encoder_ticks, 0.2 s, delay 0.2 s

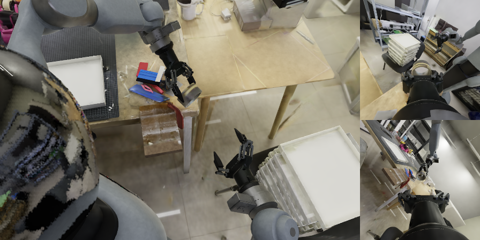R joints -89 52 28 127 -20 8 -32, 409 -86 195, 66 71 -24, 57 -27 77, 102. L joints 145 65 -57 -54 -100 -9 80, 516 94 170, -30 -74 -60, -93 10 35, 82. Camera 9 -168 950, 45 26 -86, 51 -86 0
1036,2645,2366,3497,1823,2138,1679,102,3699,2782,1399,1428,914,1950,2956,82

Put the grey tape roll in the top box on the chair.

1146,2642,2290,3461,1769,2176,1657,102,3698,2739,1372,1318,849,1962,2890,41
